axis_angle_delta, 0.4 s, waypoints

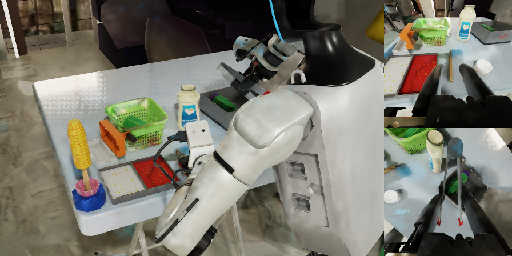R 312 -261 132, 62 3 -78, 34 -91 24, 42. L 275 -7 52, 79 -49 -37, -53 -85 1, 25. Camera -261 594 571, 58 -66 -48, -75 -66 0

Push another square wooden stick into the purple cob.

right position: 2.6 -1.0 2.1; rotation: 0.20 -0.85 -0.50 20.4; gripper: 4.0
left rotation: -0.77 -0.11 -0.63 0.1; gripper: 2.5
